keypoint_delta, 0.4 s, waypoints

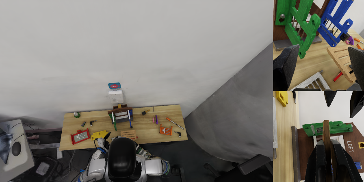R -60 1113 139, -78 -8 62, 11 -99 0, 6. L -144 1071 159, 52 21 83, 83 -37 -43, 63. Camera 1205, 2 90 43, 100 -2 0

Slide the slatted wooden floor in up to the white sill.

R474508508496515493490526493 L500500500504498498497502502
